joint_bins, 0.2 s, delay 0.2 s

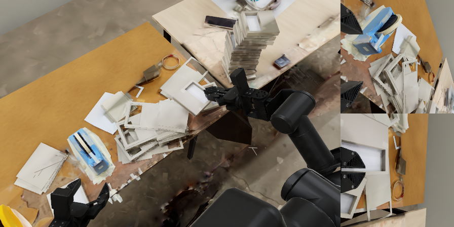R joints 13 -36 -32 -133 -49 66 3, 478 -383 114, 83 15 -54, 17 -99 -1, 8. L joints -11 73 -15 -135 72 42 0, 433 151 129, 56 -60 -57, -72 -69 2, 83. Camera 127 78 948, 38 -29 -88, -61 -79 0

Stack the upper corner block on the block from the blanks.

115 105 151 142 133 107 160 0 83 101 96 147 96 138 78 198
